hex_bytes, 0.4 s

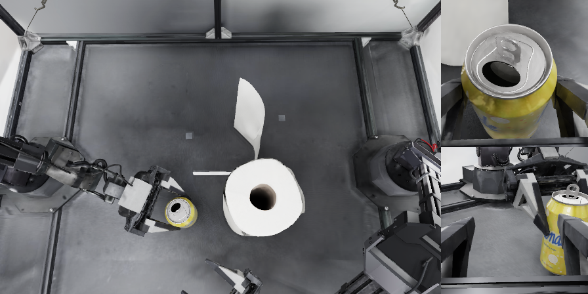R -45 640 -86, -79 -8 61, 61 -7 79, 69. L -92 700 49, 81 51 -29, -34 1 -94, 64. Camera 799, 0 96 28, 100 0 0

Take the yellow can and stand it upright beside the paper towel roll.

7FA80580380080080000077A7EA8518067EA7FC52D
